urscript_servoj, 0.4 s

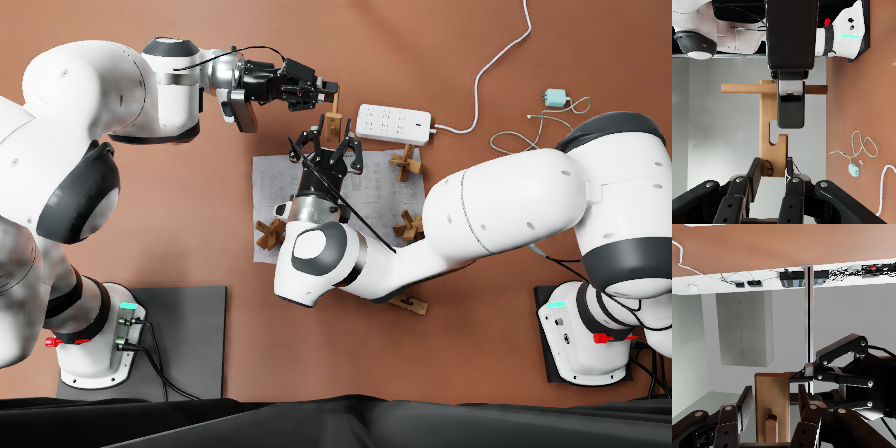R joints 78 28 9 -109 -87 81 -42, 317 18 304, 98 -21 0, 21 98 0, 48. L joints 88 -23 -116 -134 -119 84 -131, 374 25 319, -18 -98 2, -1 -2 -100, 27. Camera -165 29 1102, 33 -1 -94, -1 -100 1
servoj([1.3613, 0.4954, 0.1579, -1.8951, -1.5268, 1.4107, -0.7397]) # right
rq_move(116) # right
servoj([1.5309, -0.3985, -2.0277, -2.3311, -2.0793, 1.4582, -2.2882]) # left
rq_move(177) # left

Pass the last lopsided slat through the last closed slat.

servoj([1.3634, 0.4917, 0.1639, -1.8841, -1.5350, 1.4114, -0.7547]) # right
servoj([1.5312, -0.4098, -2.0292, -2.3298, -2.0779, 1.4644, -2.2714]) # left
rq_move(254) # left
